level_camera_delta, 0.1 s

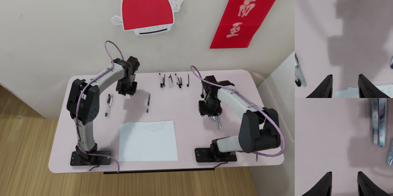R 300 850 366, 3 100 -5, 100 -3 -8, 30. L -115 833 483, 0 100 0, 99 0 -14, 30. Camera 934, -1 88 48, 100 1 0

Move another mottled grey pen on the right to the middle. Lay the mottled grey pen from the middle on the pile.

R535499491503496501499 L536508498498498501501
